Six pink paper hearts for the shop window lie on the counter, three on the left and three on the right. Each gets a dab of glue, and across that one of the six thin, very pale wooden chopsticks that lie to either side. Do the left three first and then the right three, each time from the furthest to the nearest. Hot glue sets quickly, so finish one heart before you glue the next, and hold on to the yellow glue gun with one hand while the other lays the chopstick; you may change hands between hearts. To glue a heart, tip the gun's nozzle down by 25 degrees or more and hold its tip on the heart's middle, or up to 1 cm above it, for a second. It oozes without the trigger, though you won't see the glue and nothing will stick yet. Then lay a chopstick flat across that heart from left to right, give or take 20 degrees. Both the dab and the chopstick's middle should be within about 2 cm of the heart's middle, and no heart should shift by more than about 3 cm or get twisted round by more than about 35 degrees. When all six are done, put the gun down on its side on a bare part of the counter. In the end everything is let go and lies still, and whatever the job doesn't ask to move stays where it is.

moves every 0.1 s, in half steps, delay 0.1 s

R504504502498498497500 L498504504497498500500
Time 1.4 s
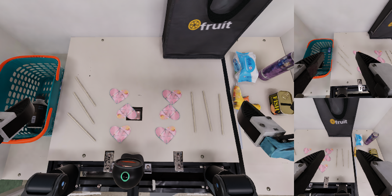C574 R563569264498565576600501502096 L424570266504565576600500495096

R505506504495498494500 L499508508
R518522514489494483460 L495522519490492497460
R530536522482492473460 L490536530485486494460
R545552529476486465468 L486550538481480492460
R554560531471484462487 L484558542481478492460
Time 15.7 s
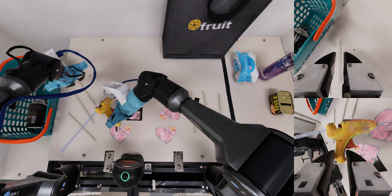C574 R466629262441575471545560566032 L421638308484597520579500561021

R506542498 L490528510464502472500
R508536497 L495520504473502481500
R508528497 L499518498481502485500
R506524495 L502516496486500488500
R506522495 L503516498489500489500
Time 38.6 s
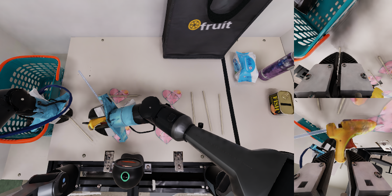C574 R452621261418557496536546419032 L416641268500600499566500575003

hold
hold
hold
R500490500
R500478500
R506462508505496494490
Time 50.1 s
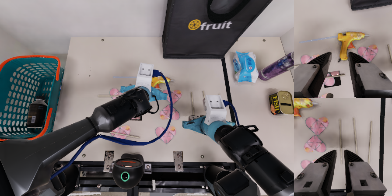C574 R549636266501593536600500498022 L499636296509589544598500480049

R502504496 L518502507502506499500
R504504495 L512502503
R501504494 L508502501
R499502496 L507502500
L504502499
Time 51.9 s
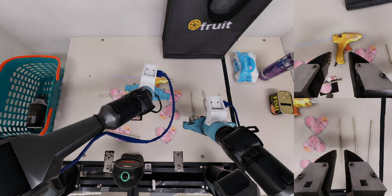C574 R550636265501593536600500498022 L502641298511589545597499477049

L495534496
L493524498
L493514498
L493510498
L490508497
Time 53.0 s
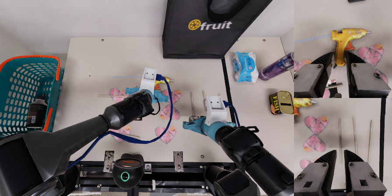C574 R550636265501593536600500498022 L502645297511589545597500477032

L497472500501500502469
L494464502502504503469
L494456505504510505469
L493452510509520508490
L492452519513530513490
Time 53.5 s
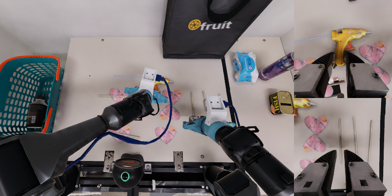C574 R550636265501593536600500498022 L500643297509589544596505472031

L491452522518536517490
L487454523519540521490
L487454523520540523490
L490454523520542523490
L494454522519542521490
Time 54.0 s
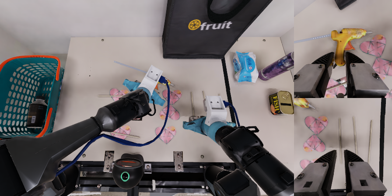C574 R550636265501593536600500498022 L498638299509586550583521448031

L497452522519542521490
L503452520520542520490
L507450520520542520490
L511448517520544520490
L515448516520544520490
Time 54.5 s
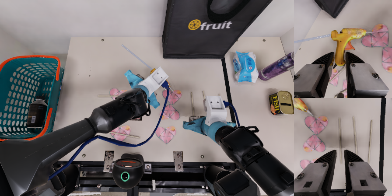C574 R550636265501593536600500498022 L497633302510583555559539430031

L521446514521544517490
L524444515521542517490
L527446512520536513490
L527448509517532509490
L525454509512520503490
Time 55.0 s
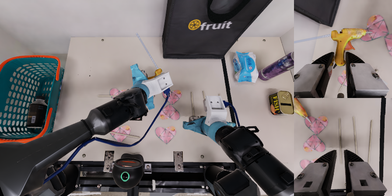C574 R550636265501593536600500498022 L499629304513580558532552421031

L519460508509512498490
L516464508508506494490
L512466506505502494490
L512468506505502494490
L512468506505502494490
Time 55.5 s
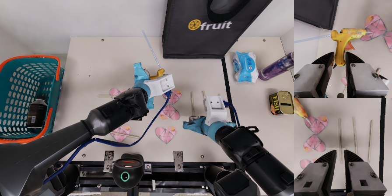C574 R550636265501593536600500498022 L500628304515579559527554421031

L509472505505502494490
L507482502
L504492502
hold
hold
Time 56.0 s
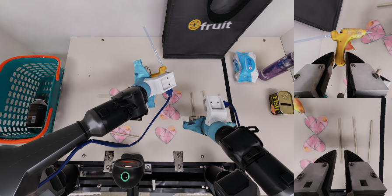C574 R550636265501593536600500498022 L502624305517577561528555422031

hold
R500502497494500499500 L502506499
R501506494490500500500 L502512499
R500512487474500499500 L505520496
R501518482463498498500 L504532495
R500524477456498499500 L501540492
R500528477454498500500 L497546492
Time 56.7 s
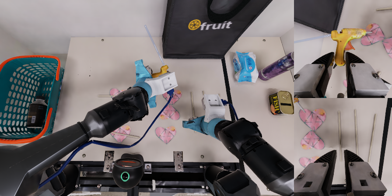C574 R550639263500598519600500498022 L504625305519576562529556422031

R501520484467498500500 L495540494495498504490
R500520490477498500500 L494534495495498504490
R501520494484500499500 L494528495
R502520496487500500500 L492528496
R502518499490500500500 L492526496
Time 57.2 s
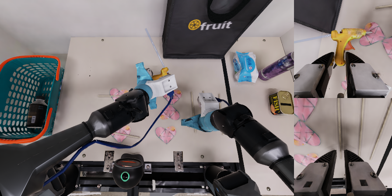C574 R550643260501600503600499499022 L504627305519576562529556422031

R500518503 L492526496
R501516504 L492524496
R500514507 L492524496
R499514506 L492518496
R500512503 L494512499
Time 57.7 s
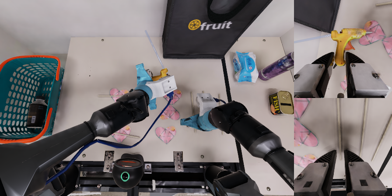C574 R550646260501600501600499500022 L503630304518577561528555422031

R501510502 L497504500
R502508499
R502508499
R502506499
R502506499
R502506499498500501478
R502506499500500500478
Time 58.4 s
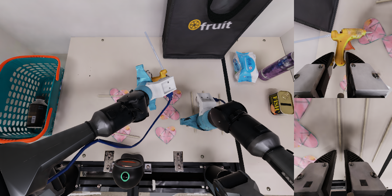C574 R549646261499600501600501499009 L503630304518577561528555421031

R503506498499500498491
R508506497
R508506497
R506504498
R506504498
R506504498
R506504498
R506504498
R506504498
R506504498
R506504498
R506504498
R506504498
R506504498
R506504498
R506504498
R506504498
R506494498 L500490500
R506484498 L499482498
R506466498499498498497 L488466481
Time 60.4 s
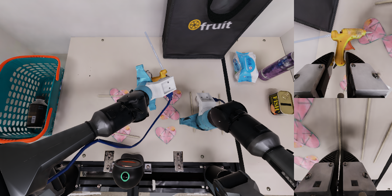C574 R549646261499600501600501499004 L503631304517578560528555421031

R505448504500494497497 L479450466
R500450510502484499497 L469458443
R496460518503478500497 L464476427
R494472522503472500497 L459492420
R492478526504470499497 L457498422
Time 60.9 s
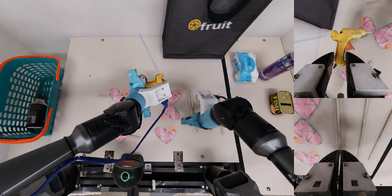C574 R549641262500600499600500509004 L496625293518578560528555421031

R492484526503468500497 L456496426
R492486526503466500497 L456496426500500497490
R493486520503474500497 L472494451
R492484526503470500497 L474496457
R490484533503462500497 L475496454
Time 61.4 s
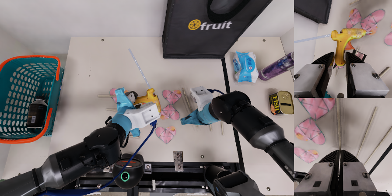C574 R548641265500600500596500528004 L488624280519578560528555421031

R488484540503452500497 L478496464
R489486541503450500497 L486496478
R490486540503448500497 L494496492
R489484539502448499497 L498496497
R488484540502448499497 L497496500
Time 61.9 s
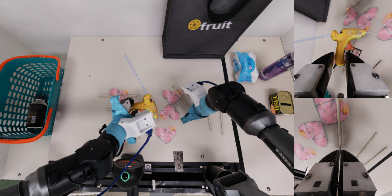C574 R546641272500600500581500559004 L486624275519577560528555421031

R488484540503450500497 L497496500
R488484540503448500497 L497496500
R488484540503448500497 L499496498
R489484539502448499497
R489484539502448499497
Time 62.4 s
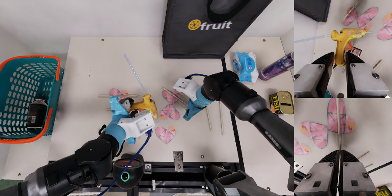C574 R545641280500600500556500583004 L486624275518577561528555421031

R488482537502448499497
R489482539503448500497
R489484539503448500497
R489484539502448499497
R488492534502454499497
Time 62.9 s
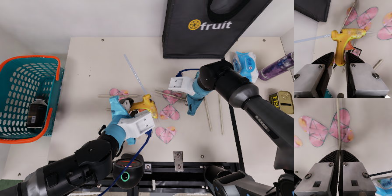C574 R543641287500600500523500597004 L486624275518577561528555421031

R491496527500460500497
R492496519501472502497
R494496515503482500497
R494498512504490502497
R493500513504492502497
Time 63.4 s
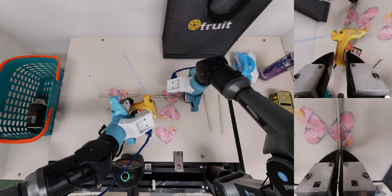C574 R542644289501600498504502600004 L486624275518577561528555421031

R494498512504494502497
R495498509
R496500508
R495498506
R495496504
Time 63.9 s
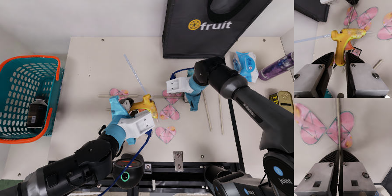C574 R542645290500600499502501600004 L486624275518577561528555421031

R495494504
R495494504
R495494504
R497492502
R497494502
R497494502
R497494502
R497494502
R497494502
R498494501
R498496501
R498496501
R498496501
R498496501
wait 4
R498490501500500500515
R498482501500500500515
R502468499500504500511
R505460494500506500500
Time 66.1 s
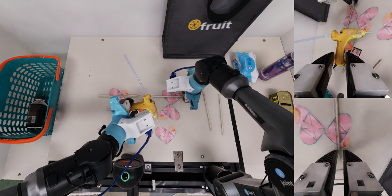C574 R542643292500600502502498600017 L486624275518577561528555421031

R512470483498520501500
R516482475498532501500
R526494468498542501500
R531504458496550501500
R534508459497552502500
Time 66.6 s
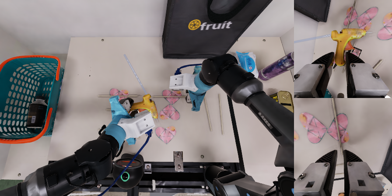C574 R545637288499600503520497598018 L486624275518577561528555421031

R532508460497554502500
R532508463500554503500
R530508464500554503500
R530508464501554504500
R529508465501554504500
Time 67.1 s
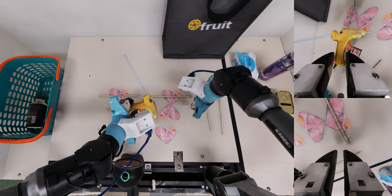C574 R551638280500600503553498585018 L486624275518577561528555421031

R529508465501554504500
R529506465501554504500
R529506465501554504500
R528506464500552503500
R528508464500552503500 L502500503
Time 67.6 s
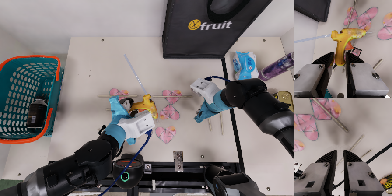C574 R557638274499600505580498561018 L486624275518577561528555421031

R529508462501554504500 L506500508
R530508464501552504500 L525502523499500498490
R527506469500548503500 L538504536
R519506475500538503500 L538508536
R514506479500530503500 L536512530
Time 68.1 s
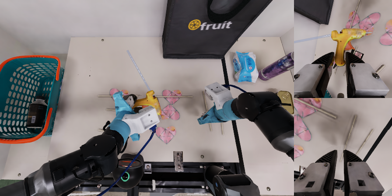C574 R562638268500600506595498532018 L490622280519576562529555422031

R512508483500526503500 L532512526
R511508484498522501500 L530512522
R507506487498520501500 L526512518497502500490
R507506487498516501500 L522512516
R509506488498514501500 L518512514
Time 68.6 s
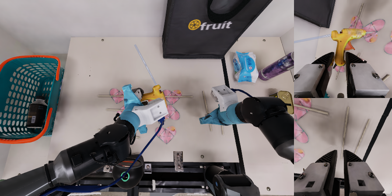C574 R564638266500600507598499519018 L496622284519577561529555422031

R509508488498514501500 L517512512
R505508491498510501500 L515512509
R506506488498514501500 L515512509
R509506485500520500500 L515510509
R507506487500518500500 L513510507
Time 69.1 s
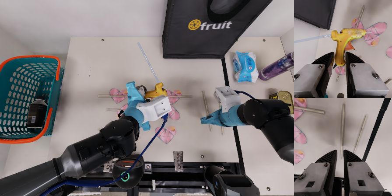C574 R565638264500600507599499512018 L498623286519577561529555422031

R505508491498512501500 L508510504
R505508494498506501500 L504512502
R504506495 L503512500
R502506496 L503512500
R502506496 L503512500
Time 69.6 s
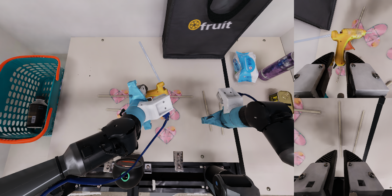C574 R566638264500600507600499507018 L499623287519577561529555422031

R502506496 L503510500
R500504497 L503506500
L503504500
hold
hold
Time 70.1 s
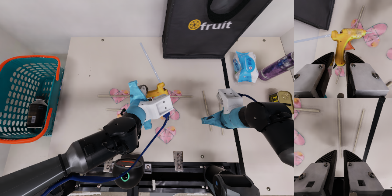C574 R566638263500600507600499507018 L499624287519577560528554421031

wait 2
R500508497 L500504500
R499514496497500500500 L500510500
R501526492492502499500 L500520500
R501536492487504500500 L498530501
R501538492489502499500 L496534501
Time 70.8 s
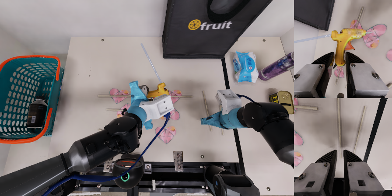C574 R566641262500600504600500506018 L500626287520577560529554421031

R501534494492502499500 L494534499
R500526497 L494526499
R500518497 L494520499
R500510497 L494512499
R500506497 L494508499
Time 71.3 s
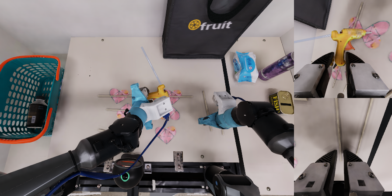C574 R566646262500600501600500504018 L500630287520577560529554421031

R500506497 L493506500
R500506497 L493506500
R500506497 L493506500
R500506497 L494506499
R500504497499498498482 L496504498
R500500497499498498482
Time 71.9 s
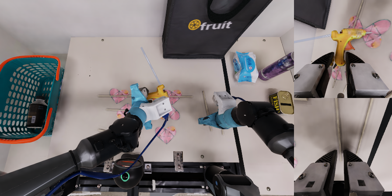C574 R566646262500600501600500504006 L499631287520577560529554421031

R500490497497498500494
R500484497
R502478496
R503474500
R501476502
